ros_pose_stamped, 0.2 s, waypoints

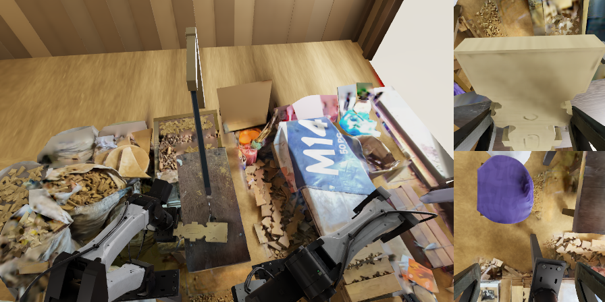R -78 -85 201, -4 24 -97, 99 17 0, 81. L 158 168 45, -1 -26 -97, 99 -13 2, 66. Camera -127 2 916, 57 -4 -82, -9 -100 -2
right_pose: {position: {x: -0.0778, y: -0.0854, z: 0.2012}, orientation: {x: -0.641, y: -0.758, z: -0.079, w: 0.092}}
right_gripper: {position: 0.0810}
left_pose: {position: {x: 0.1577, y: 0.1683, z: 0.0447}, orientation: {x: 0.746, y: 0.654, z: -0.090, w: 0.094}}
left_gripper: {position: 0.0656}

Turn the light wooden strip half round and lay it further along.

right_pose: {position: {x: -0.0785, y: -0.0856, z: 0.2012}, orientation: {x: -0.641, y: -0.757, z: -0.078, w: 0.094}}
right_gripper: {position: 0.0817}
left_pose: {position: {x: 0.1221, y: 0.1631, z: 0.0393}, orientation: {x: 0.819, y: 0.559, z: -0.108, w: 0.071}}
left_gripper: {position: 0.0478}
